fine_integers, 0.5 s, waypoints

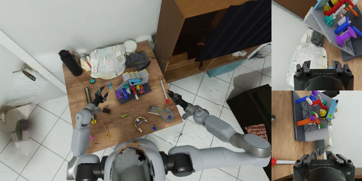R 460 -294 174, 77 57 -28, 34 0 94, 26. L 523 192 170, 81 -42 -42, -54 -26 -80, 63. Camera 78 -21 1264, 36 -2 -93, -8 -100 -1
46000,-29410,17368,11970,18687,15563,2572,52340,19158,16968,-17183,16845,-14792,6316

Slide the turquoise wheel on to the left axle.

46006,-29418,17367,11978,18694,15540,2622,57065,28566,12214,-23572,11907,-15853,6382
